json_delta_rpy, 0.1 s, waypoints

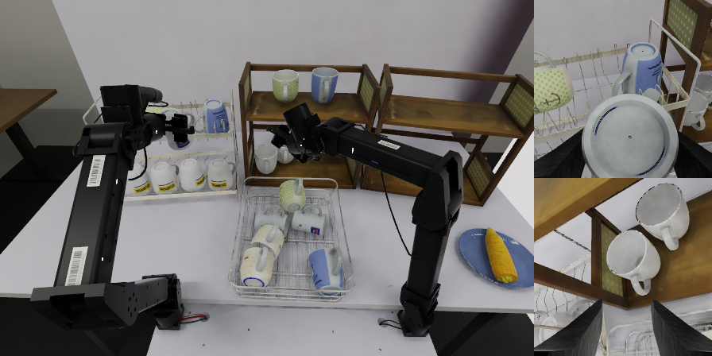R 395 15 222, 75 30 -58, -9 -83 -55, 38. L 290 295 358, 92 -14 -36, -16 -99 -5, 61. Camera -322 50 704, 76 2 -65, 2 -100 0

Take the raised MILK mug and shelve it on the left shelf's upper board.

{"right": {"position": {"x": -9.3, "y": -30.2, "z": 40.0}, "rotation": {"roll": 22.3, "pitch": 6.0, "yaw": -3.4}}, "left": {"position": {"x": 21.4, "y": -59.5, "z": 0.0}, "rotation": {"roll": 3.4, "pitch": 3.3, "yaw": -18.0}, "grip": 0.23}}
